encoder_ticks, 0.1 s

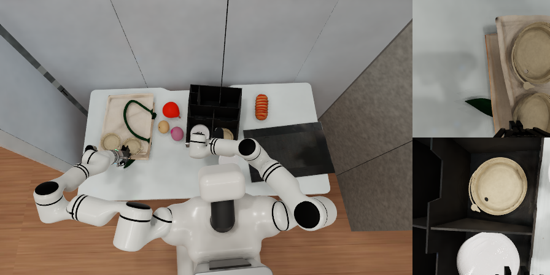R joints 97 128 21 34 71 -57 -8, 382 68 54, 34 2 -94, -94 4 -34, 17. L joints -18 -52 -35 -90 -78 28 76, 326 400 80, 33 -8 -94, 92 -19 34, 3. Camera -40 37 1278, 34 0 -94, -4 -100 -1
3157,3499,2285,2437,2856,1399,1954,17,1847,1461,1645,1024,1159,2372,2909,3

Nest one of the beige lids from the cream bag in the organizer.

3181,3433,2287,2567,2846,1348,2032,23,1833,1508,1629,953,1189,2400,2831,0
